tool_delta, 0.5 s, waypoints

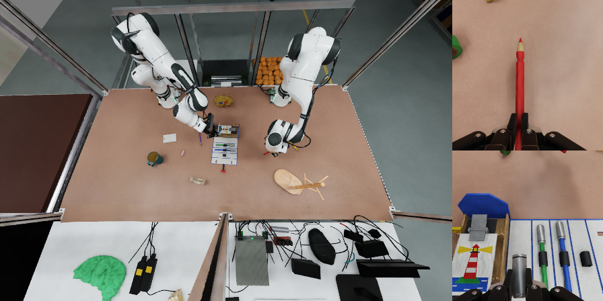R -90 908 456, 61 79 -3, -5 0 -100, 17. L 325 978 342, 25 96 15, 45 2 -89, 9. Camera 1039, -2 94 33, 100 2 0

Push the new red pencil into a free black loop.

R500500500500500500483 L483457463475481569491
